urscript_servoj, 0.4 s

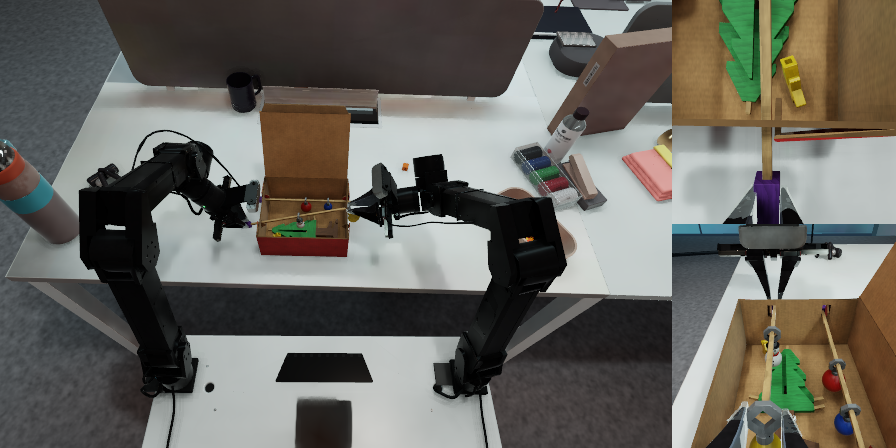R joints 13 102 59 -6 -69 -49, 333 -58 139, 1 97 -26, 100 -1 0, 18. L joints -3 104 75 -57 30 88, 334 198 66, 1 -50 -87, -100 0 -1, 11. Camera -182 -1 871, 54 -2 -84, 0 -100 3
servoj([0.2341, 1.7778, 1.0219, -0.1118, -1.2030, -0.8597]) # right
rq_move(204) # right
servoj([-0.0449, 1.8132, 1.3075, -1.0012, 0.5247, 1.5275]) # left
rq_move(223) # left

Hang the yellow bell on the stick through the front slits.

servoj([0.2749, 1.8002, 1.0049, 0.0038, -1.1760, -0.7718]) # right
rq_move(221) # right
rq_move(255) # left
